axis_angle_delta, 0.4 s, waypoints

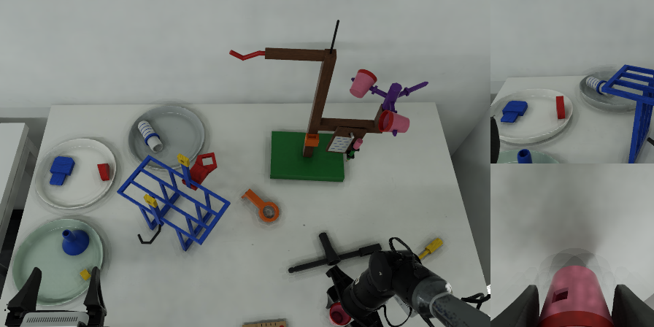R 154 -177 39, -13 22 -97, -85 -52 0, 41. L 185 298 199, 100 1 -8, 1 -100 -2, 89. Camera -12 5 912, 50 0 -87, 0 -100 0

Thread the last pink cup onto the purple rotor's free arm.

right position: 3.4 -2.7 5.3; rotation: -0.13 -0.88 0.45 14.4; gripper: 2.9
left position: 0.0 0.0 0.0; rotation: -0.77 -0.63 -0.07 0.1
